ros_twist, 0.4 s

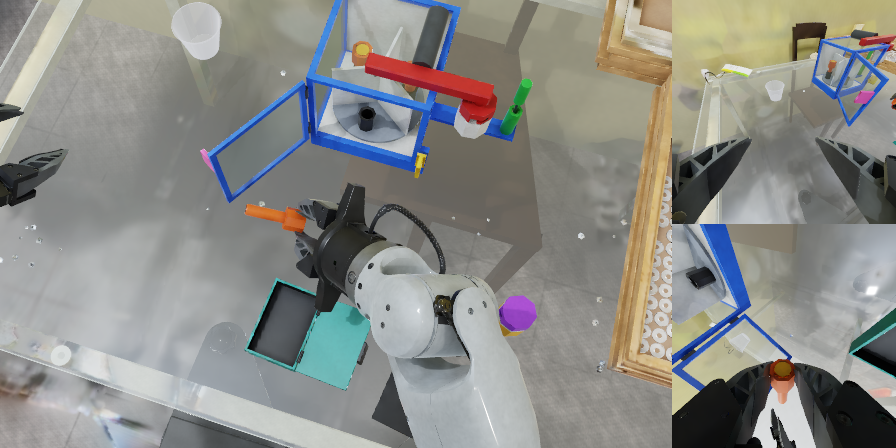R 364 83 97, 40 68 -62, -84 1 -54, 26. L 355 404 154, 75 -32 -58, -40 -92 -1, 79. Camera 123 -42 834, 32 10 -94, 30 -95 0

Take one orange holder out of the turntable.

right_twist: {linear: {x: -0.022, y: -0.042, z: 0.009}, angular: {x: 0.33, y: 0.22, z: -0.21}}
right_gripper: {position: 0.000}
left_twist: {linear: {x: 0.000, y: 0.000, z: 0.000}, angular: {x: 0.00, y: 0.00, z: 0.00}}
left_gripper: {position: 0.079}
